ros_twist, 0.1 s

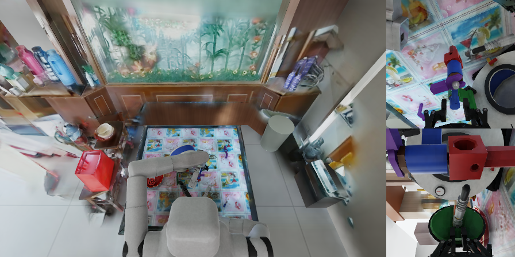R 387 96 110, 84 54 0, 0 0 -100, 10. L 468 -42 170, 26 -9 -96, 34 94 1, 28. Camera -72 14 1237, 64 0 -77, 2 -100 1

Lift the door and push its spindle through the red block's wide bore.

right_twist: {linear: {x: 0.000, y: 0.000, z: 0.000}, angular: {x: 0.00, y: 0.00, z: 0.00}}
right_gripper: {position: 0.000}
left_twist: {linear: {x: 0.018, y: -0.003, z: -0.065}, angular: {x: 0.00, y: 0.00, z: 0.00}}
left_gripper: {position: 0.028}
